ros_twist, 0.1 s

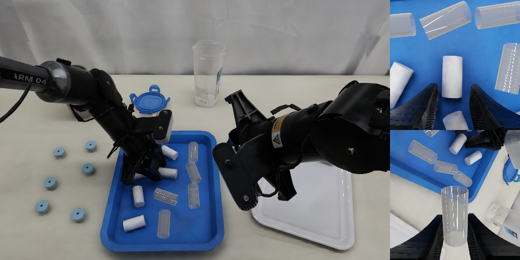R 292 -83 166, 50 33 -80, 65 47 60, 22. L 352 66 25, -9 -42 -90, -99 13 3, 31. Camera 19 -16 506, 68 0 -73, 1 -100 1

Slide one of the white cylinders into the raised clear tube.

right_twist: {linear: {x: 0.000, y: 0.000, z: 0.000}, angular: {x: 0.00, y: 0.00, z: 0.00}}
right_gripper: {position: 0.000}
left_twist: {linear: {x: 0.000, y: 0.000, z: 0.000}, angular: {x: 0.00, y: 0.00, z: 0.00}}
left_gripper: {position: 0.031}
